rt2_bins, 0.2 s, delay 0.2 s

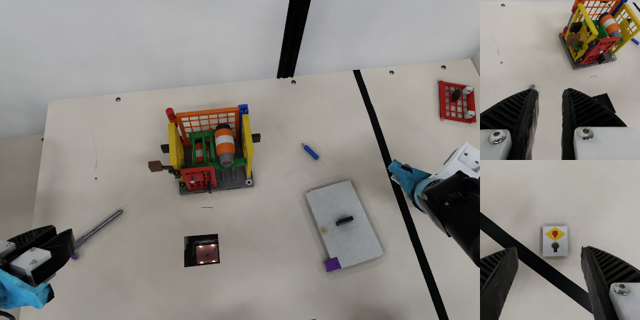R 287 -410 59, 31 -40 -87, -79 -61 0, 60. L 251 230 200, 64 -44 -63, -36 -89 27, 19. Camera 119 -21 686, 41 -5 -91, -13 -99 0

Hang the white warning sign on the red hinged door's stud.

0 131 125 120 128 128 128 124 128 128 128 128 128 128 202
